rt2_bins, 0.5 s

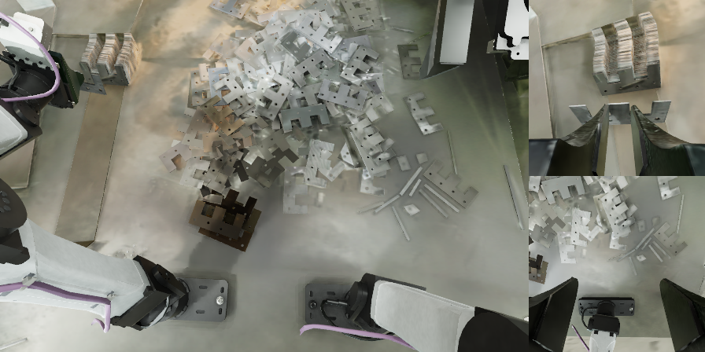R 268 -213 315, 47 0 -89, -1 -100 0, 87. L 411 408 106, 93 -5 -35, -14 -96 -23, 22. Camera 51 -7 564, 32 4 -95, 4 -100 -2

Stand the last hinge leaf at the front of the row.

0 128 128 128 128 128 128 0 150 127 113 114 133 135 255
